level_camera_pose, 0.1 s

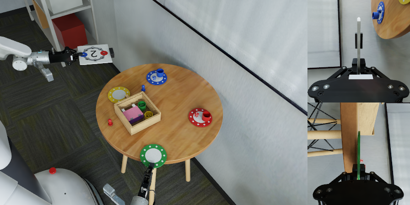R 11 908 461, 28 3 96, 0 -100 3, 4. L -331 762 954, 96 9 28, -9 100 -3, 4. Camera 911, 2 75 66, 100 -2 0
R503727365528503596500400503004 L417690489596509528491600497004

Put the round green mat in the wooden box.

R503725365528503596500400503000 L417690489596509528491600497000
